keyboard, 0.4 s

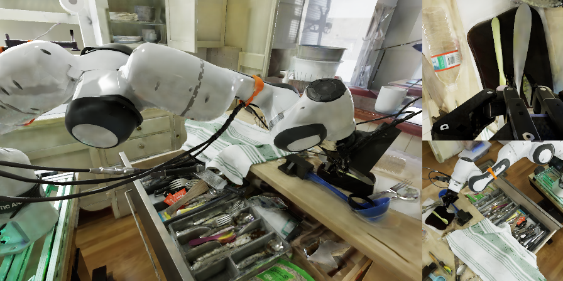R 417 341 533, 56 74 37, -64 67 -39, 17. Camera 417, 2 45 89, 100 -4 0

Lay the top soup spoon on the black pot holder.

> d4 f15 w1 x17
